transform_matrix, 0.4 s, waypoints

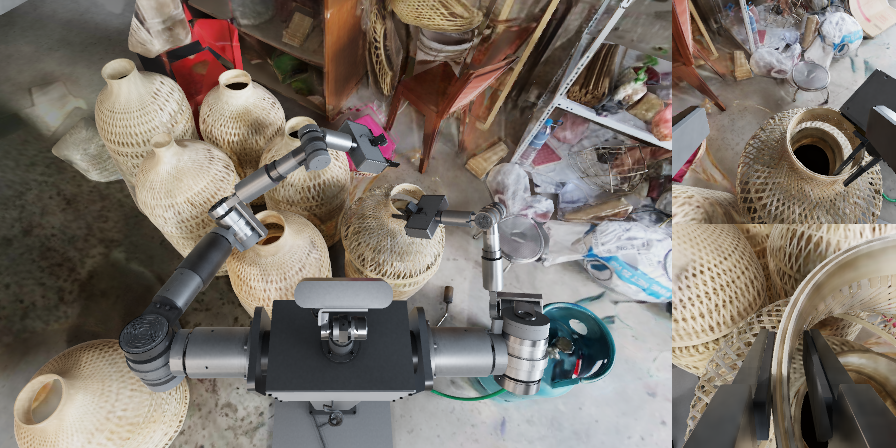R 494 -209 677, 41 71 -57, 86 -51 -2, 13. L 575 -157 894, 29 -77 -57, -94 -34 -1, 79. Camera -142 29 1736, 49 -2 -87, -1 -100 2
right matrix: 0.303 0.861 0.409 0.494 0.488 -0.508 0.709 -0.209 0.818 -0.015 -0.574 0.677; gripper: 0.013
left matrix: 0.185 -0.940 0.287 0.575 -0.537 -0.341 -0.771 -0.157 0.823 -0.011 -0.568 0.894; gripper: 0.079

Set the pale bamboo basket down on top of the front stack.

right matrix: 0.304 0.860 0.410 0.492 0.495 -0.510 0.703 -0.211 0.814 -0.011 -0.581 0.669; gripper: 0.000
left matrix: 0.185 -0.940 0.288 0.575 -0.537 -0.342 -0.771 -0.157 0.823 -0.012 -0.568 0.894; gripper: 0.080
